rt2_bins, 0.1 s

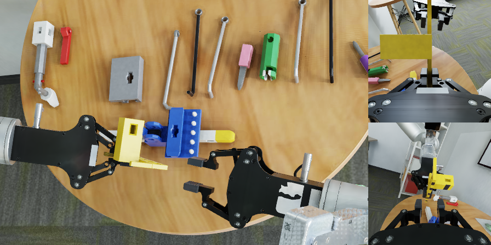R 421 -40 139, 19 98 1, 92 -18 36, 21. L 444 65 117, -2 -92 -40, -96 12 -24, 5. Camera 309 -208 715, 28 31 -91, 10 -95 -29

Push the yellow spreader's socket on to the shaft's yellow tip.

0 128 128 128 128 128 128 180 128 124 128 126 124 125 255
